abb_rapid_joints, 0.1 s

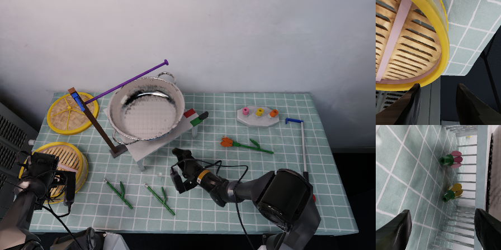R joints 53 108 -32 11 -49 -90, 285 26 82, 67 63 -40, 34 22 91, 60. L joints 19 72 -37 32 60 80, 150 454 132, -9 49 -87, -98 -19 0, 33. Camera -17 -15 849, 50 1 -87, 1 -100 0
T_ROB_R: MoveAbsJ [53.1,107.7,-32.3,10.7,-48.6,-89.8], vmax, fine, tool0;
T_ROB_R: g_MoveTo 59.8;
T_ROB_L: MoveAbsJ [18.8,72.1,-36.7,32.4,60.3,80.2], vmax, fine, tool0;
T_ROB_L: g_MoveTo 33.3;

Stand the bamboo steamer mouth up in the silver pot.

T_ROB_L: MoveAbsJ [21.1,74.5,-31.7,35.3,53.1,77.3], vmax, fine, tool0;
T_ROB_L: g_MoveTo 30.5;
